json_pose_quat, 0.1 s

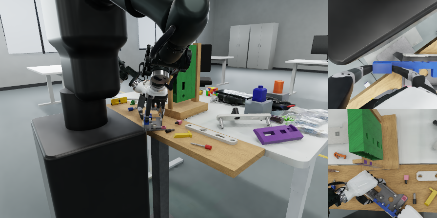R 146 -120 75, -22 12 -97, 52 86 -1, 30, tips -3 111 204, -4 161 211, -13 120 143, -34 125 145, -52 130 146. L 253 5 26, -27 -43 -86, 85 -53 0, 81, tips 10 84 207, 12 185 215, 20 120 144, 41 126 145, 59 131 145. Camera -231 -769 348, 55 78 -30, 81 -58 -1
{"right": {"position": [0.146, -0.120, 0.075], "rotation": [0.125, -0.267, -0.955, -0.030], "gripper": 0.030, "thumb": [-0.003, 0.111, 0.204], "index": [-0.004, 0.161, 0.211], "middle": [-0.013, 0.120, 0.143], "ring": [-0.034, 0.125, 0.145], "little": [-0.052, 0.130, 0.146]}, "left": {"position": [0.253, 0.005, 0.026], "rotation": [0.126, 0.844, 0.468, -0.229], "gripper": 0.081, "thumb": [0.010, 0.084, 0.207], "index": [0.012, 0.185, 0.215], "middle": [0.020, 0.120, 0.144], "ring": [0.041, 0.126, 0.145], "little": [0.059, 0.131, 0.145]}}

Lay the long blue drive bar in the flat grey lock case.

{"right": {"position": [0.148, -0.117, 0.067], "rotation": [0.124, -0.268, -0.955, -0.033], "gripper": 0.000}, "left": {"position": [0.252, 0.005, 0.026], "gripper": 0.035}}
